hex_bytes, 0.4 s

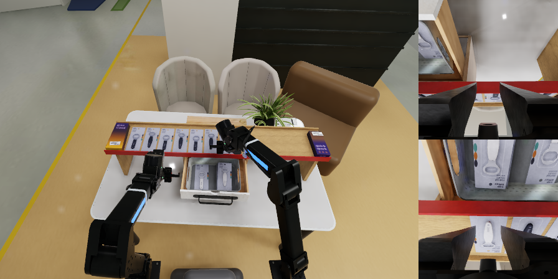R 112 820 608, 3 90 43, -100 2 2, 36. L -182 816 481, 1 77 64, -100 -1 2, 31. Camera 1095, 2 77 63, 100 -3 0

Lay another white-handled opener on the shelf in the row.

B948108568157EC84081A8008008008008008009DA
